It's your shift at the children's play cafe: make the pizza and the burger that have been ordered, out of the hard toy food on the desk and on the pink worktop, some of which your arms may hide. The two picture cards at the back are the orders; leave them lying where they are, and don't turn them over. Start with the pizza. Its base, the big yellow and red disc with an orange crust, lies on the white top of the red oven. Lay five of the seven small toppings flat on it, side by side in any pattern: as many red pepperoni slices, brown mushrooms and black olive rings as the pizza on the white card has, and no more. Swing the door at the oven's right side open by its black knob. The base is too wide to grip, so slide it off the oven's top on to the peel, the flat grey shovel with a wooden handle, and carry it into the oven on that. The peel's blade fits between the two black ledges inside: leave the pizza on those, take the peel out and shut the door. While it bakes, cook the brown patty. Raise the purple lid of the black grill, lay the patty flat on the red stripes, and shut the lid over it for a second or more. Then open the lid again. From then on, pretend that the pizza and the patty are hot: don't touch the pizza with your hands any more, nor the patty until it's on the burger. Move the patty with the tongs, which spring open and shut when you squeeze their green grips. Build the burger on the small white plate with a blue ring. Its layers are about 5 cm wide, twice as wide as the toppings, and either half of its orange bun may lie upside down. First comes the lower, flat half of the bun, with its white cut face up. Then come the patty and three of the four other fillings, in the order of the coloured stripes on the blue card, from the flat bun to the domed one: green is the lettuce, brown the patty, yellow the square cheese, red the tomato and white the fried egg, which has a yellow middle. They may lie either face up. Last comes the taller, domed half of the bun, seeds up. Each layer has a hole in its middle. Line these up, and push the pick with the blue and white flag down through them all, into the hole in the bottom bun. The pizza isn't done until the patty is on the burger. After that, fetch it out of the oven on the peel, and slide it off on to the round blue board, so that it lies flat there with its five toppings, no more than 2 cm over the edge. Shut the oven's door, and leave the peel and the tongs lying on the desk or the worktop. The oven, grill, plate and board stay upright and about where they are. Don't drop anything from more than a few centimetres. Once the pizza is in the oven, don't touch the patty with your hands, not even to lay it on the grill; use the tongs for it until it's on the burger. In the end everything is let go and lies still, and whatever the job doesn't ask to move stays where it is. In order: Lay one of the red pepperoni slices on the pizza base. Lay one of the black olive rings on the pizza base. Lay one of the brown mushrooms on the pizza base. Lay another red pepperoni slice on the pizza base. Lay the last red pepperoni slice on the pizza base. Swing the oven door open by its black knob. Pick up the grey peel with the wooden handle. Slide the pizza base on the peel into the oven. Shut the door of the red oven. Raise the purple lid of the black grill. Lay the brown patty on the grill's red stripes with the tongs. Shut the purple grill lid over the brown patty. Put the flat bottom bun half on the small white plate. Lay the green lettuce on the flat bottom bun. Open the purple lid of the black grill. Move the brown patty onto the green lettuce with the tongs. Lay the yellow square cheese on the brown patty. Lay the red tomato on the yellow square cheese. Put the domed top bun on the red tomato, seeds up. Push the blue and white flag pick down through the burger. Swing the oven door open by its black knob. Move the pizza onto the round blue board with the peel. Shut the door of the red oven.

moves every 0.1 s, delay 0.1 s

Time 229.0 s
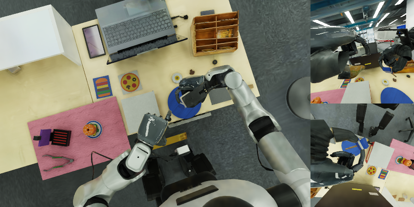C586 R528757270478558422410518539025e601745249 L513739258522587544484548414039e444746181

R480486488496493504490 L502500499
R483488490496494504490
R490494494498497503490e503491510
R492495495499498502490e507490512
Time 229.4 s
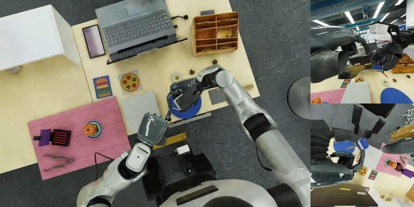C586 R521752266480552417406514531025e598742252 L513739257523587544484548414039e447748180

R495496497499497500490 Le509506496
R493494496498497501490 Le510506495
R493495496498497502490 L503501498
R494496496499498502490e503491509
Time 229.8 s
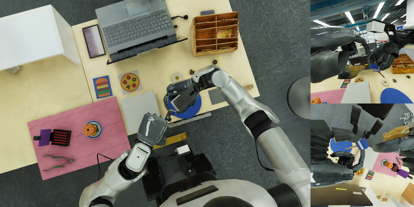C586 R519750264482550415405514528025e598739255 L513739257523587544484548414038e448749179

R495497497499499501490e506489511
R497499499500498500490
R496498499
R496497498500499501490
